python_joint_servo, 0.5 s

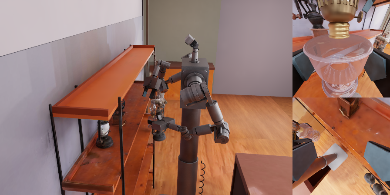R joints 152 -89 38 120 55 -110 -131, 340 -126 175, 27 43 -86, 70 -70 -14, 82. L joints 114 99 101 91 -104 -30 -56, 275 73 60, 78 -61 -10, -62 -79 0, 66. Camera 81 1767 860, 13 -93 -34, -99 -14 0
right.servo_j([2.650, -1.558, 0.661, 2.092, 0.962, -1.925, -2.289])
right.gripper.move(0.082)
left.servo_j([1.998, 1.729, 1.761, 1.592, -1.810, -0.530, -0.978])
left.gripper.move(0.066)

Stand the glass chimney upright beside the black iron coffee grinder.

right.servo_j([2.624, -1.796, 0.475, 2.150, 0.720, -1.636, -2.526])
left.gripper.move(0.052)
